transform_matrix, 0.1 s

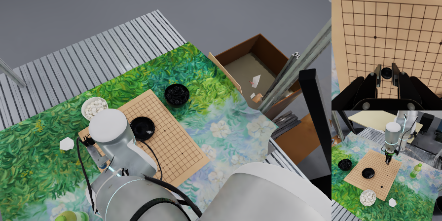R 362 14 66, -10 -1 -100, 98 15 -10, 19. Camera 146 -1 996, 39 -24 -89, -52 -85 0
matrix: -0.155 0.983 -0.096 0.362 0.988 0.154 -0.014 0.014 0.001 -0.097 -0.995 0.066; gripper: 0.019

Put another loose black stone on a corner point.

matrix: -0.199 0.975 -0.102 0.328 0.980 0.197 -0.022 0.058 -0.001 -0.104 -0.995 0.048; gripper: 0.000
